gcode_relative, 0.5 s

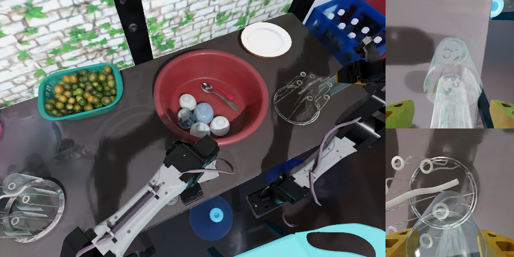R 234 -662 214, 42 10 -90, -30 -92 -24, 52. L 151 -23 124, -1 3 -100, -100 0 1, 67. Camera 41 4 808, 37 -17 -91, -41 -91 0

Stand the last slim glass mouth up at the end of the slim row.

T1 G91 G1 X9.2 Y80.6 Z39.3 A-0.3 B-13.1 C-1.8 S45.9
T2 G91 G1 X26.7 Y5.9 Z26.6 A-19.6 B5.7 C9.5 S93.8
